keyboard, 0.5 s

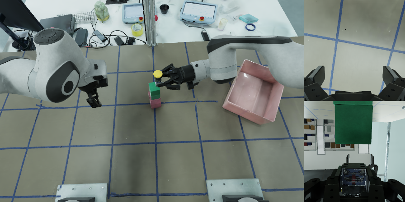R 6 610 374, -98 9 -20, 20 1 -98, 31. L -255 589 293, 0 100 1, 21 1 -98, 85. Camera 876, -4 91 41, 100 4 0

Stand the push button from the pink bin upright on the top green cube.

R> a12 f25 s3 x30
